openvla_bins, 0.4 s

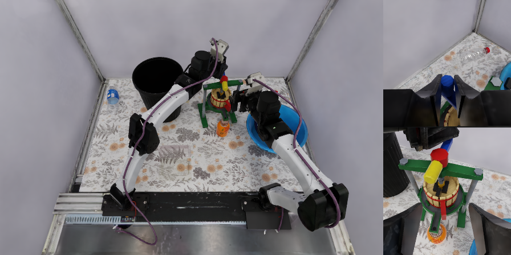R 190 -133 840, -34 -70 62, 94 -31 17, 69. L 143 -277 908, 67 -57 48, 74 58 -34, 18. Camera 961, -1 -51 -86

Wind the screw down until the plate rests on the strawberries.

128 128 128 128 128 127 203 138 131 126 129 129 128 0
